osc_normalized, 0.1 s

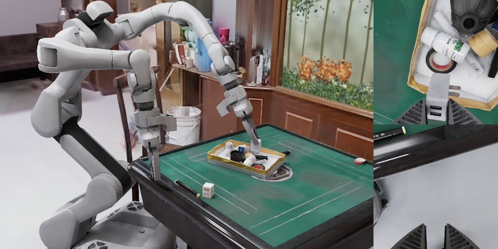R 446 -390 150, 14 -4 -99, 62 -78 11, 22. L 703 60 147, 48 -6 -87, -2 100 -9, 24. Camera 1032 -1661 847, -33 88 -34, 94 35 0

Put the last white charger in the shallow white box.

[0.000, 0.000, 0.000, 0.000, 0.000, 0.000, 0.61, 0.014, -0.007, -0.096, 0.005, -0.003, -0.013, 1.00]
